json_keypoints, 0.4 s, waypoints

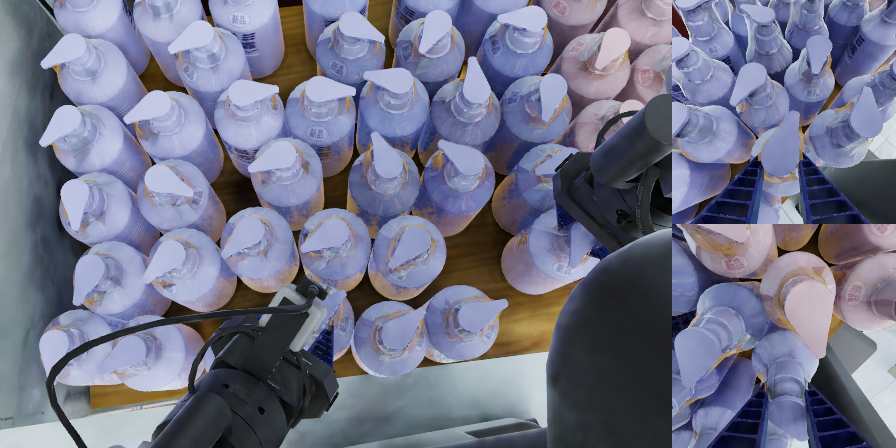R 228 -169 201, 0 0 -100, -82 -57 0, 32. L 192 114 202, 51 -49 -71, -68 -73 1, 32. Camera 129 103 978, 20 -3 -98, -17 -99 0
{"right": {"points": [228.2, -169.6, 320.9, 249.7, -154.2, 201.0, 207.3, -183.9, 200.8]}, "left": {"points": [130.9, 172.1, 287.0, 174.8, 94.8, 202.4, 210.1, 132.9, 201.8]}}

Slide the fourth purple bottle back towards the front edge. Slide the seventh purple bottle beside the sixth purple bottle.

{"right": {"points": [228.1, -169.8, 320.2, 230.0, -159.3, 200.2, 226.0, -178.9, 200.1]}, "left": {"points": [128.8, 176.3, 287.3, 180.8, 108.9, 202.2, 195.1, 122.9, 202.2]}}
